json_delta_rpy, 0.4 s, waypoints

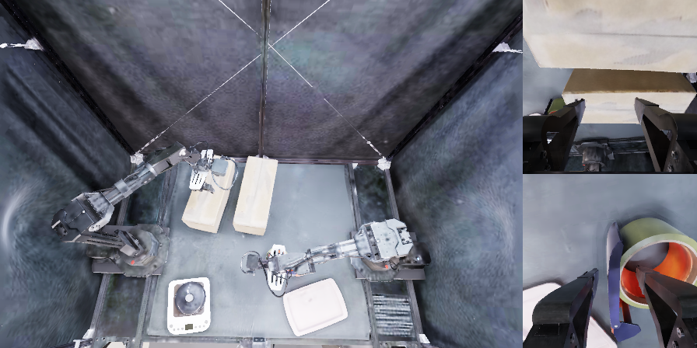R -67 -64 55, 1 2 -100, 99 -11 1, 38. L 216 172 234, -9 -39 -92, 98 -18 -1, 58. Camera -176 11 1143, 43 -1 -90, 2 -100 2

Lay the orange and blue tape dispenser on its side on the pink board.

{"right": {"position": {"x": -2.6, "y": -2.1, "z": -31.1}, "rotation": {"roll": -0.9, "pitch": -0.2, "yaw": 0.4}, "grip": 0.63}, "left": {"grip": 1.00}}
